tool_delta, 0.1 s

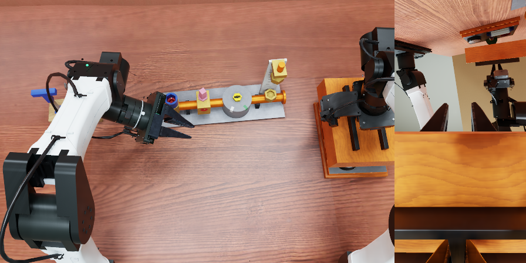R 363 760 317, 30 95 7, -4 -6 100, 10. L -38 716 269, 88 46 -15, 25 -18 95, 18. Camera 896, -2 94 35, 100 2 0

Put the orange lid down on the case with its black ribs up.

R497491511506495499490 L500500500500500500501
